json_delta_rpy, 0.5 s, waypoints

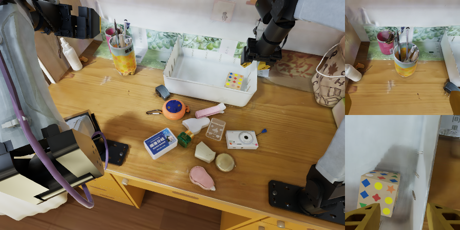R 382 -122 116, 22 9 -97, 11 -99 -7, 41. L 190 360 302, 84 2 -55, 3 -100 0, 93. Camera -198 20 560, 56 13 -82, 25 -97 1

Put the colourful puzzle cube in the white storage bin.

{"right": {"position": {"x": -1.6, "y": -21.1, "z": 9.8}, "rotation": {"roll": -0.6, "pitch": -0.2, "yaw": -5.8}, "grip": 0.43}, "left": {"position": {"x": 0.0, "y": -0.1, "z": 0.1}}}
